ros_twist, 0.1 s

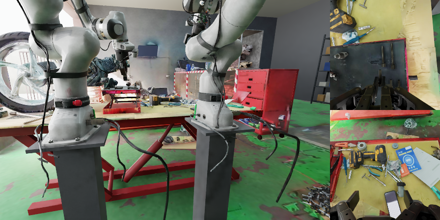R 349 -352 384, 46 1 -89, -1 -100 -2, 90. L 346 99 210, 26 -7 -96, -95 15 -27, 10. Camera -685 87 233, 95 -22 -22, -23 -97 0

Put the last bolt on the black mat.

right_twist: {linear: {x: 0.000, y: 0.000, z: 0.000}, angular: {x: 0.00, y: 0.00, z: 0.00}}
right_gripper: {position: 0.090}
left_twist: {linear: {x: 0.008, y: 0.082, z: -0.005}, angular: {x: -0.03, y: -0.06, z: 0.08}}
left_gripper: {position: 0.000}
